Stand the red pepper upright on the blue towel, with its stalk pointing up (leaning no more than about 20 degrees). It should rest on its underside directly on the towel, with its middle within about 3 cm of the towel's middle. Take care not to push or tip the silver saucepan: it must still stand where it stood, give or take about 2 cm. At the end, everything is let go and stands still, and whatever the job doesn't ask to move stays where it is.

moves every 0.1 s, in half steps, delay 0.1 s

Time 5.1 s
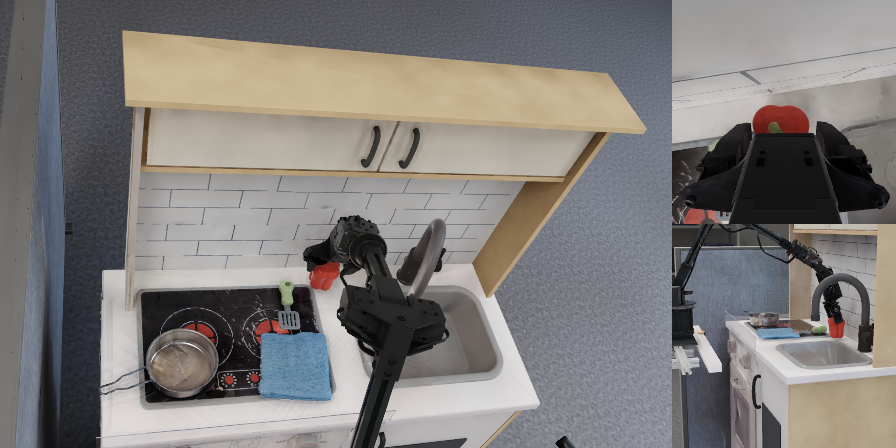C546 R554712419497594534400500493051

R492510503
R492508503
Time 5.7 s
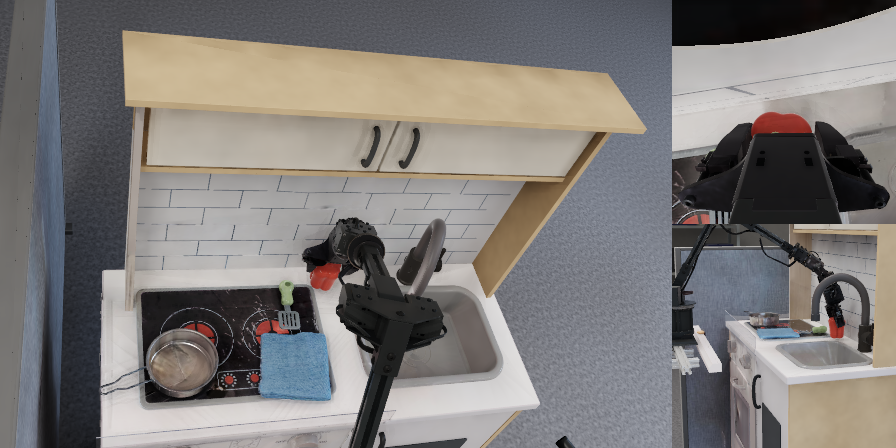C546 R554714420498594535400500493049

R490502499498498500488
R490502497498498500488
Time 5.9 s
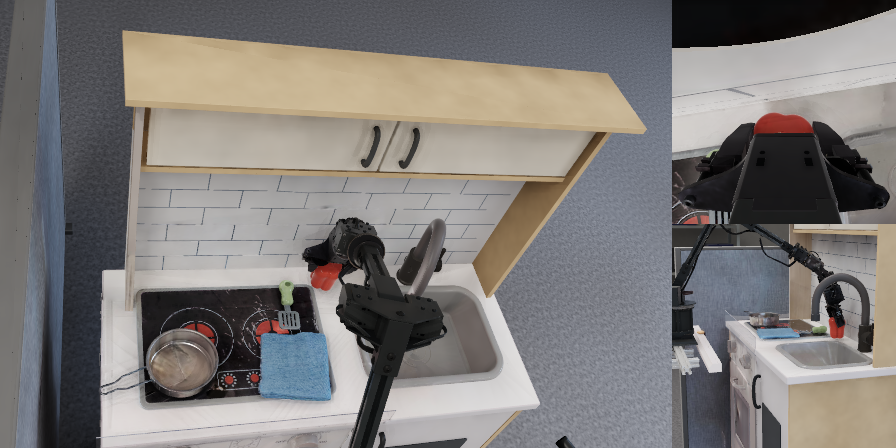C546 R554714421498593536400500493045

R490502495498498500488
R494500499498500500494
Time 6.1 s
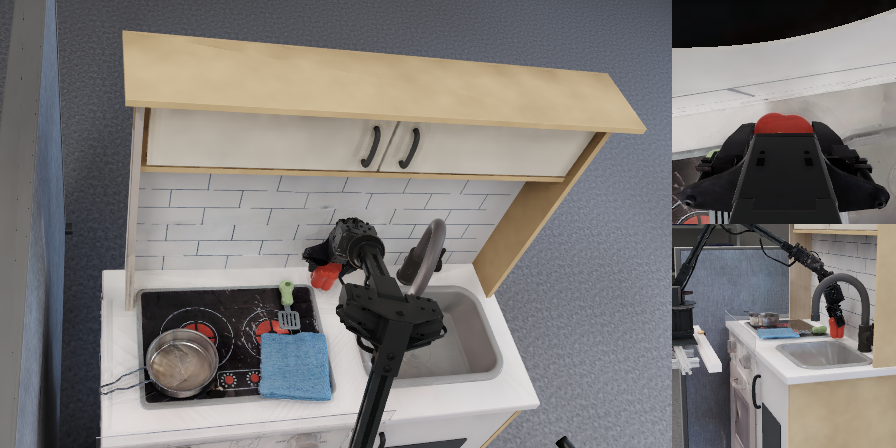C546 R554714421498593536400500493043

R494500501500500500494
R496500498500498500494
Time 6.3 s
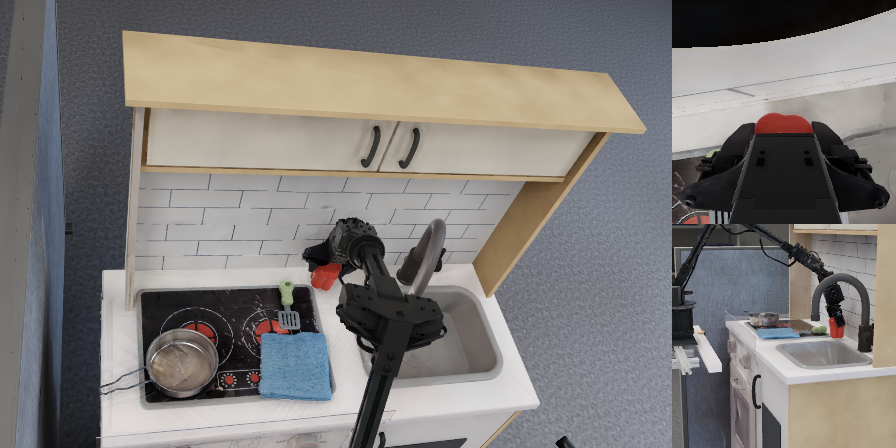C546 R554714421498593536400500493043

R496500498498498500504
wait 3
R500486496
R499472494
R494458474
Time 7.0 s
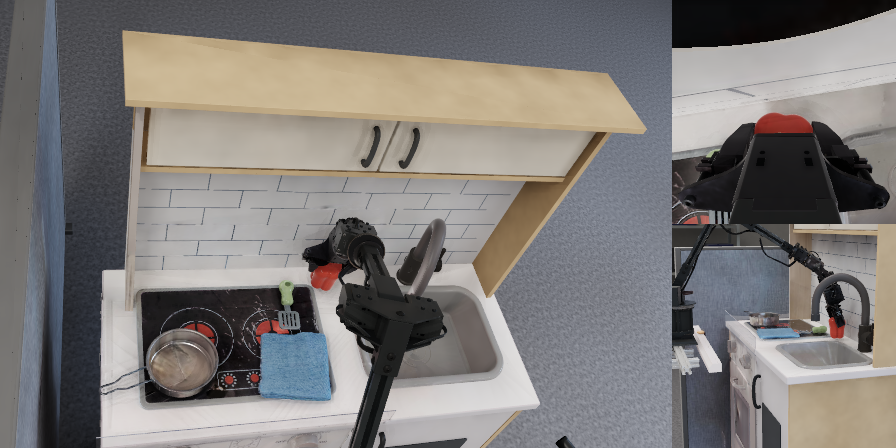C546 R554714420498594535400500493043

R490448457
R482446437
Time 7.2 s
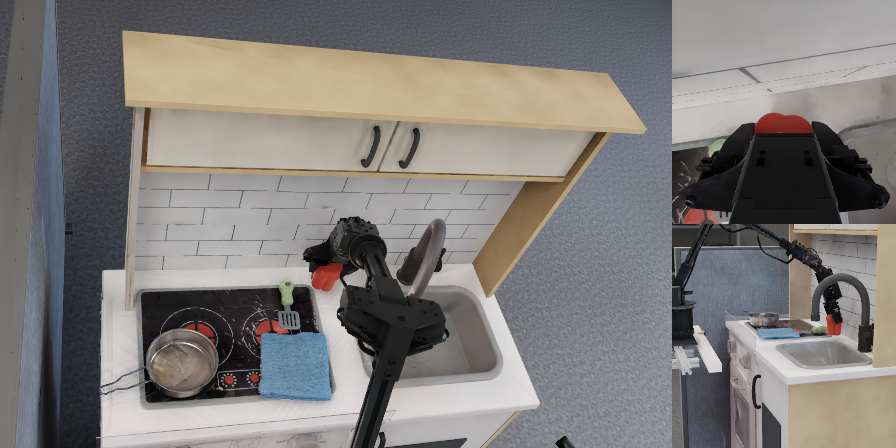C546 R554711417497594535400500493043

R476450428
R469460420
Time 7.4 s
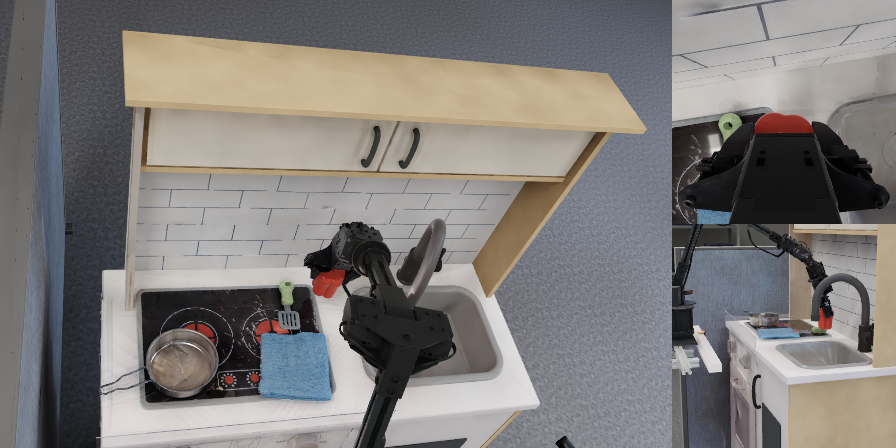C546 R553707410498594534400500494043

R463470419506496499500
R465480421506496499500
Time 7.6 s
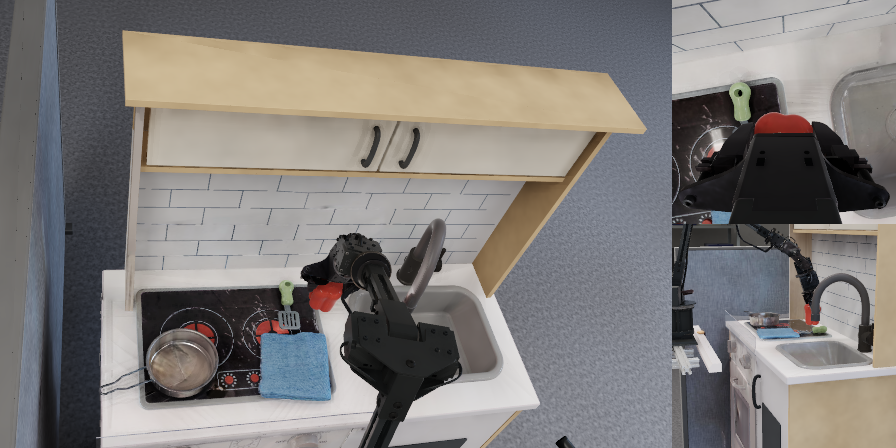C546 R551705402498594533400499495043

R467486425
R470494434
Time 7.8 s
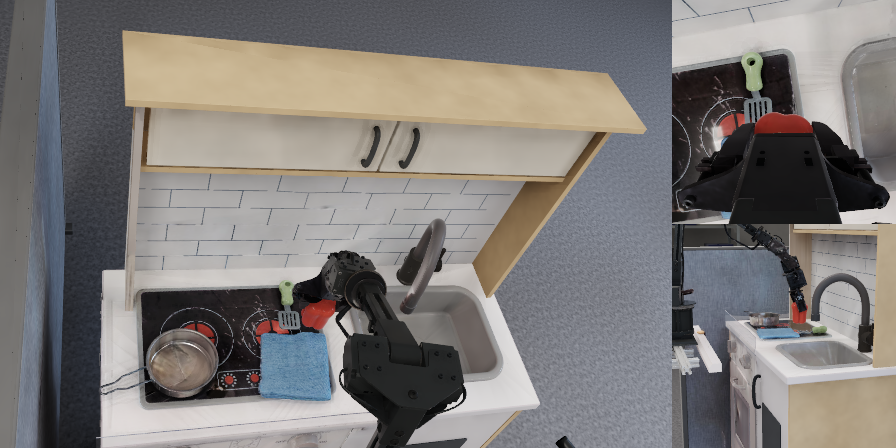C546 R548704393498594533400500495043

R471500440
R476506452
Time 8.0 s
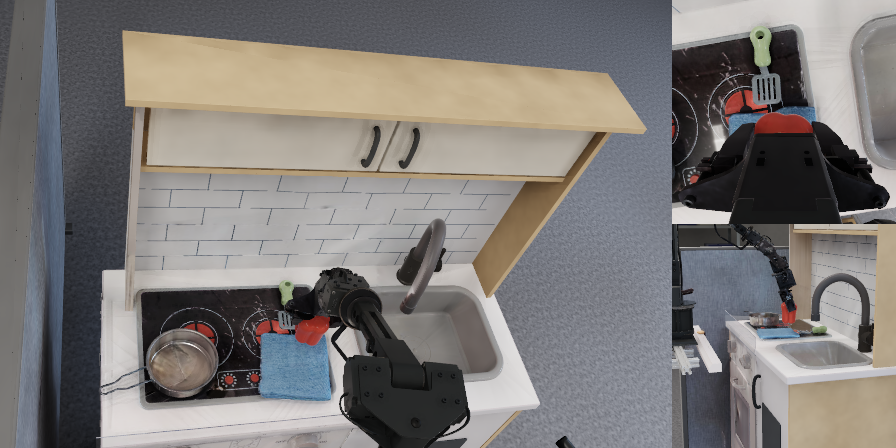C546 R546705387498594533400500495043

R479510464
R484512479
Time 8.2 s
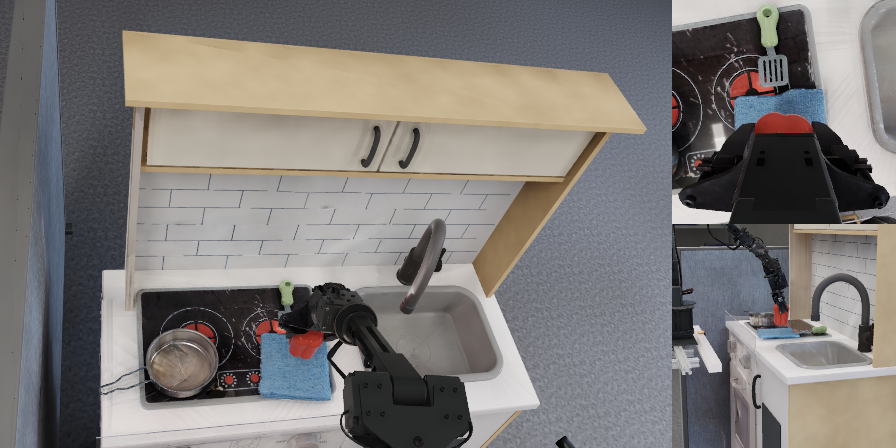C546 R545706382498594534400500494043

R487514489
R492506497
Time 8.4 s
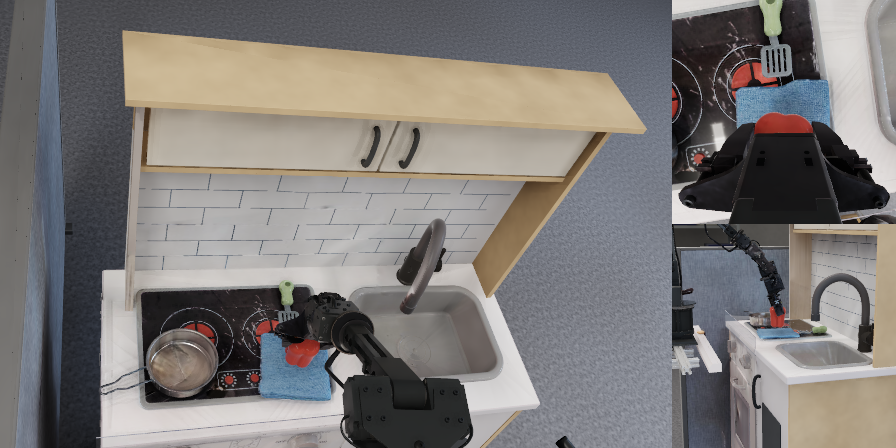C546 R544708380498594534400500494043

R492500499
R492498501
